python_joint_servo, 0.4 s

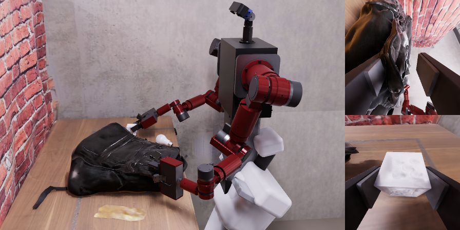R joints 110 -85 48 73 -35 -48 -113, 526 -355 56, 85 -8 -52, -10 -100 -1, 53. L joints -100 -110 45 -93 -68 91 3, 456 312 131, 66 -75 -1, 1 0 100, 42. Camera 524 1712 880, -10 -93 -34, -99 11 0
right.servo_j([1.912, -1.476, 0.837, 1.268, -0.605, -0.832, -1.971])
right.gripper.move(0.053)
left.servo_j([-1.748, -1.917, 0.787, -1.618, -1.185, 1.594, 0.059])
left.gripper.move(0.042)

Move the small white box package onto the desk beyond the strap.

right.servo_j([1.913, -1.478, 0.837, 1.248, -0.612, -0.818, -1.958])
right.gripper.move(0.042)
left.servo_j([-1.747, -1.912, 0.787, -1.602, -1.189, 1.589, 0.073])
